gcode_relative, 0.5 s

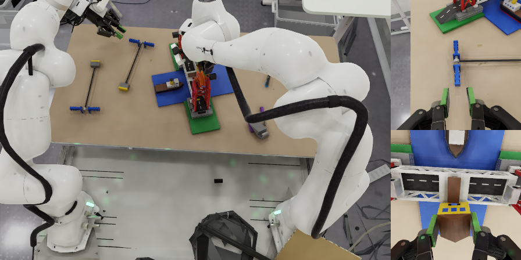R 524 -51 89, 0 -1 -100, 93 37 0, 45. L 717 304 58, -16 -75 -64, -98 21 0, 27. Camera -224 -27 1051, 44 0 -90, 4 -100 2

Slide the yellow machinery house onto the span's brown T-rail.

T1 G91 G1 X-4.2 Y1.7 Z-0.3 A0.5 B0.0 C-0.6 S4.6
